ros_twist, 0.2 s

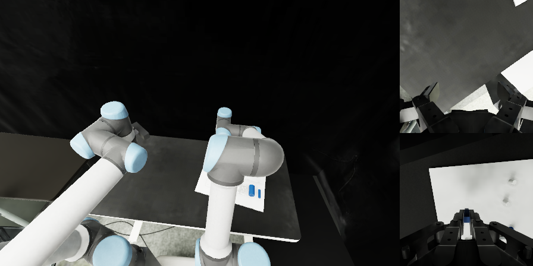R 632 -167 74, -1 0 -100, -34 -94 0, 8. L 336 246 307, 3 0 -100, -68 -74 -2, 85. Camera -127 -43 964, 70 1 -71, 3 -100 3

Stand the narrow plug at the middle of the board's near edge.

right_twist: {linear: {x: 0.000, y: 0.000, z: 0.000}, angular: {x: 0.00, y: 0.00, z: 0.00}}
right_gripper: {position: 0.000}
left_twist: {linear: {x: 0.000, y: 0.000, z: 0.000}, angular: {x: 0.00, y: 0.00, z: 0.00}}
left_gripper: {position: 0.085}
